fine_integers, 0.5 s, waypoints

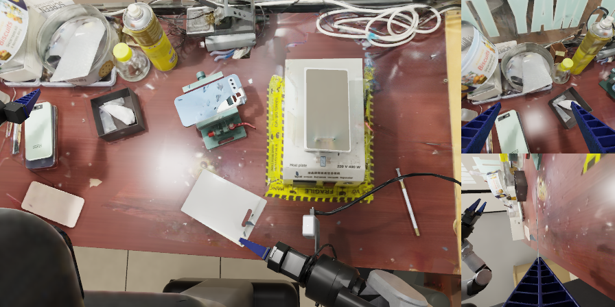R 140 -127 62, 46 84 -28, -13 -25 -96, 1. L 433 317 238, 76 -21 -61, -26 -97 2, 103. Camera 134 -203 883, 23 12 -97, 1 -99 -13
13969,-12745,6168,-18100,4604,-3491,78,43345,31682,23800,26862,-3358,13138,10340

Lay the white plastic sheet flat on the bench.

13834,-12887,5807,-18332,4555,-3342,0,43345,31682,23800,26862,-3358,13138,10340
